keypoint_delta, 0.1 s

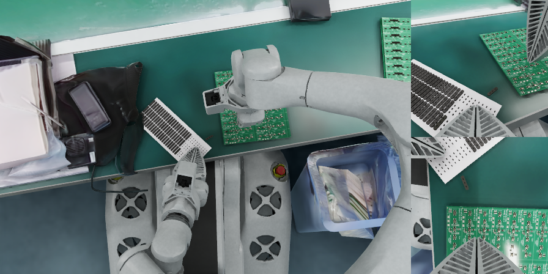R 97 1221 394, 0 100 0, -16 0 99, 0. L -17 1244 319, 15 61 78, 98 0 -18, 0. Camera 1261, 1 96 28, 100 -1 0

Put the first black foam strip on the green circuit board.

R500500500 L500501499500502499500502499
